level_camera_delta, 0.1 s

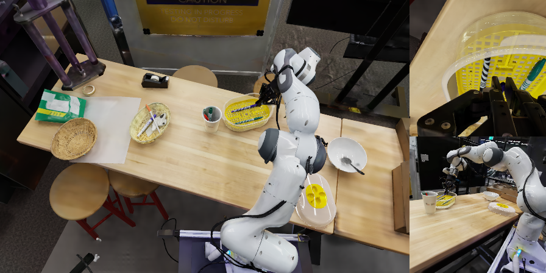R 271 1131 791, -56 81 -17, 28 -1 -96, 12. Camera 1202, 0 88 47, 100 0 0

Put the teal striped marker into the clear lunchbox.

R501520502502500499488
